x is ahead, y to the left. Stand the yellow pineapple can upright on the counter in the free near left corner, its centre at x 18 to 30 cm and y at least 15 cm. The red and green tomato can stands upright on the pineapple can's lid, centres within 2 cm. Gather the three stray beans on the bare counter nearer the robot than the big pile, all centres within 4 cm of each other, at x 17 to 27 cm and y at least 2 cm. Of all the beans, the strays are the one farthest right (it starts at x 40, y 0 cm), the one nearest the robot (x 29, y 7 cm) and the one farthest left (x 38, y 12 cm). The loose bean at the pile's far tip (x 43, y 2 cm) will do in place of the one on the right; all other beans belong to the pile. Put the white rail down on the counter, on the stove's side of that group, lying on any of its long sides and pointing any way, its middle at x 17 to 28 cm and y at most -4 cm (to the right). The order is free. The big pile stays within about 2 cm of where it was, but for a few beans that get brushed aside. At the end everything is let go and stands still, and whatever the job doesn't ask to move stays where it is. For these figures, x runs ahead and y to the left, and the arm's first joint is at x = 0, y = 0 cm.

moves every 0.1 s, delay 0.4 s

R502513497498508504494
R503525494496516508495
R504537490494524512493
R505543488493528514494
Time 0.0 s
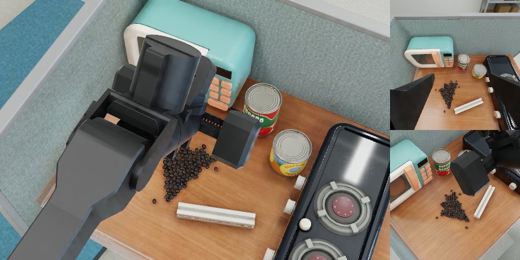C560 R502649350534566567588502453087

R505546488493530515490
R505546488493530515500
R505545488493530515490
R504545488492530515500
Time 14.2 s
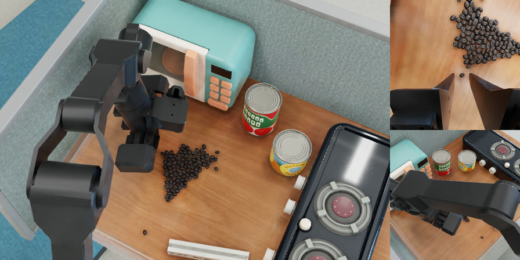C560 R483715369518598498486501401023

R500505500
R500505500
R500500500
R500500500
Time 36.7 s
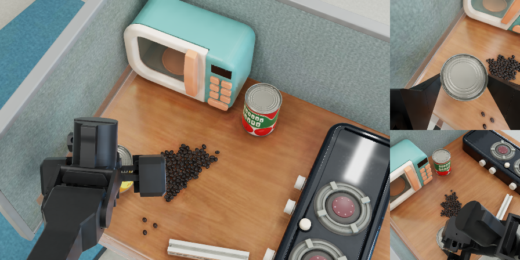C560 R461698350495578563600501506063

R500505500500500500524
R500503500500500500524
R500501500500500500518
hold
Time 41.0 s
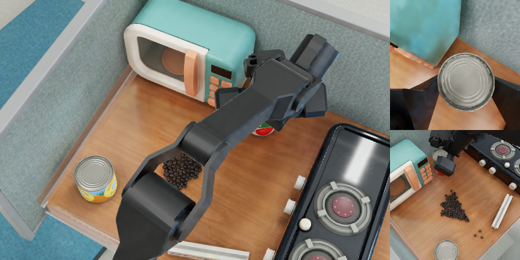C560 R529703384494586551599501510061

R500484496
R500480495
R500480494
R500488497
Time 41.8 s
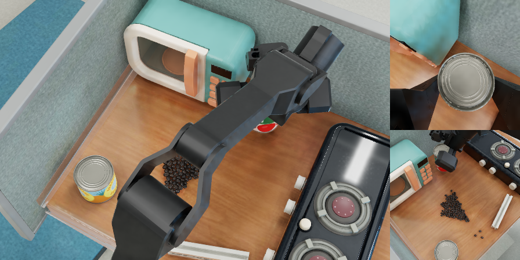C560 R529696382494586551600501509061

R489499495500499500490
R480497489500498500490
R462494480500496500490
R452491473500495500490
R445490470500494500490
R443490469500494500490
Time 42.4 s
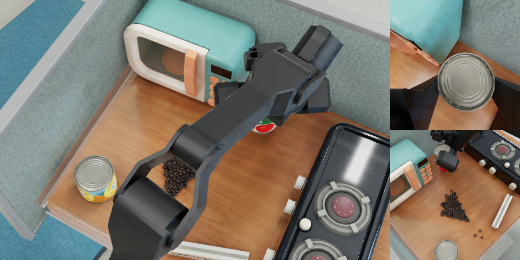C560 R527695381494586551599501510061

R441490469500494500490
R440490470500494500490
R440490472500495500490
R439491474500495500490
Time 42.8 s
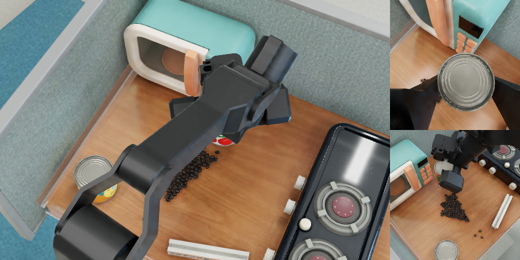C560 R507691371490586550598501518061

R438491475500494501490
R438491476500494501490
R445493480500495501490
R453494483500496501490
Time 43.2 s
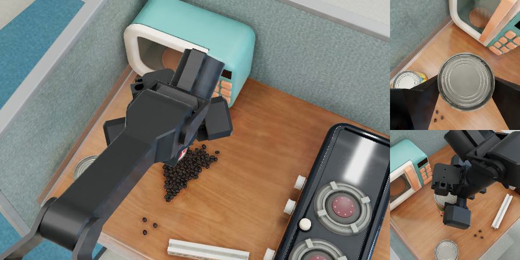C560 R483686360486586549597501526061

R473508490
R488520495
R498520499
R499512500
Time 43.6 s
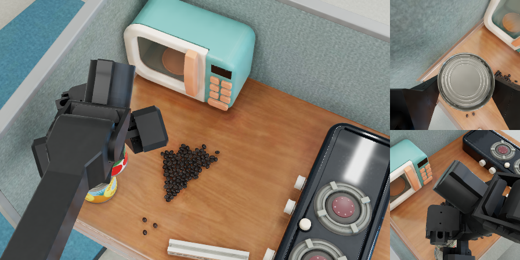C560 R459683352482586548594501533061

R500504500
R500502500
hold
hold
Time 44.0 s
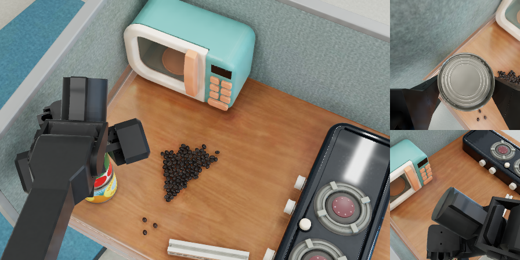C560 R454688350482586548594501534061

R500500500500500500526
R500500500500500500526
R500500500500500500519
hold
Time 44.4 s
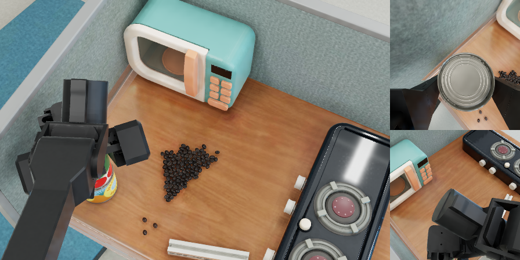C560 R454689350482586548594501534061

hold
hold
hold
R502489495
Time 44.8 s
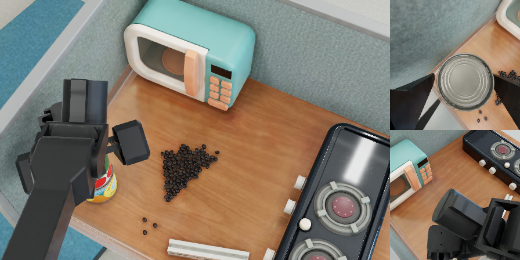C560 R454689350482586548594501534087

R504478490
R507465482
R508458478
R508465481
R505475486
R502488493
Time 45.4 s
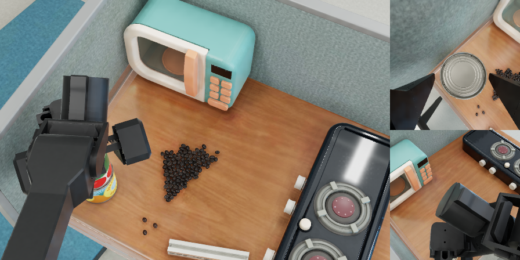C560 R455683347482586548594501534087

R501496498
hold
hold
hold
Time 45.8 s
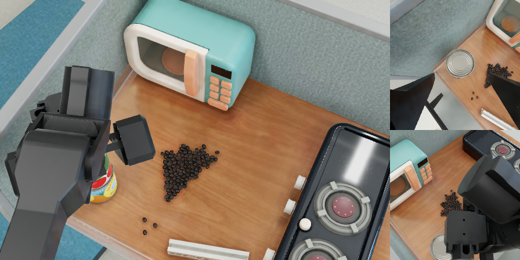C560 R458671341482586548594501534087

hold
hold
hold
hold
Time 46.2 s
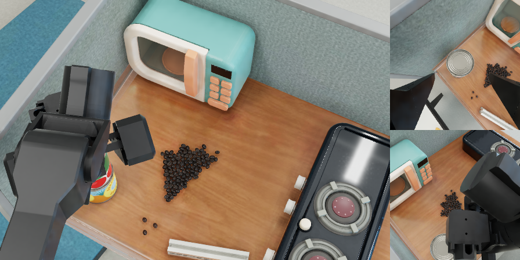C560 R458670340482586548594501534087

hold
hold
hold
hold
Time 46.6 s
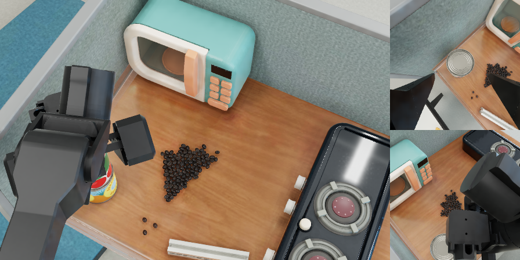C560 R458671340482586548594501534087

hold
hold
hold
hold
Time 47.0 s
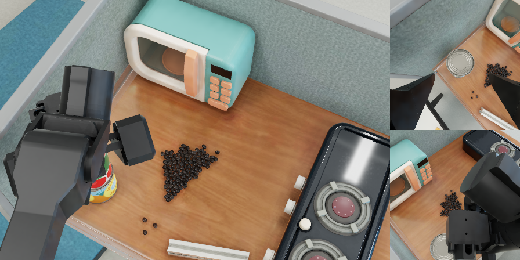C560 R458671340482586548594501534087

done
